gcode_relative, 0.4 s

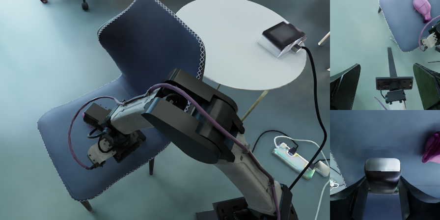R 296 19 481, 10 6 -99, 83 54 11, 48. L 280 332 899, 45 -1 -89, 0 -100 1, 87. Camera 31 -6 1162, 47 -16 -87, -19 -98 8

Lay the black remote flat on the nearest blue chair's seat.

T1 G91 G1 X0.2 Y-0.3 Z0.5 A0.3 B0.0 C0.0 S2.4
